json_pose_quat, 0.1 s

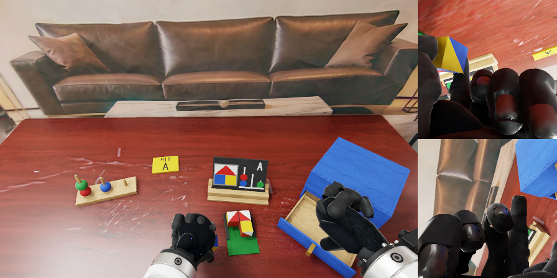R 409 -297 212, 54 -73 -43, -83 -54 -14, 45, tips -61 -128 167, -33 -177 166, -30 -151 102, -14 -149 95, -3 -130 70. L 401 -5 56, 17 -40 -90, 98 7 16, 26, tips -23 136 201, -10 163 189, -1 133 118, 2 131 100, 14 126 83. Camera 165 -9 616, 73 1 -68, 1 -100 0
{"right": {"position": [0.409, -0.297, 0.212], "rotation": [0.204, 0.724, -0.437, 0.493], "gripper": 0.045, "thumb": [-0.061, -0.128, 0.167], "index": [-0.033, -0.177, 0.166], "middle": [-0.030, -0.151, 0.102], "ring": [-0.014, -0.149, 0.095], "little": [-0.003, -0.130, 0.070]}, "left": {"position": [0.401, -0.005, 0.056], "rotation": [0.207, 0.677, 0.701, -0.085], "gripper": 0.026, "thumb": [-0.023, 0.136, 0.201], "index": [-0.010, 0.163, 0.189], "middle": [-0.001, 0.133, 0.118], "ring": [0.002, 0.131, 0.100], "little": [0.014, 0.126, 0.083]}}

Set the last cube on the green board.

{"right": {"position": [0.409, -0.298, 0.212], "rotation": [0.204, 0.724, -0.436, 0.493], "gripper": 0.048, "index": [-0.032, -0.177, 0.166]}, "left": {"position": [0.405, -0.021, 0.053], "rotation": [0.243, 0.669, 0.694, -0.109], "gripper": 0.008, "thumb": [-0.024, 0.136, 0.201], "little": [0.014, 0.126, 0.084]}}
